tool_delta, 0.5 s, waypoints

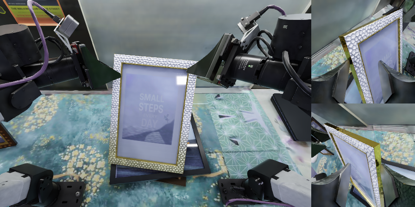R 116 262 324, -65 29 71, 68 64 36, 51. L -119 278 342, 84 10 53, 53 -35 -77, 51. Camera 548, 1 78 63, 100 -1 0

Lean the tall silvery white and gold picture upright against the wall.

R524428471528519480499 L529556479484517526499
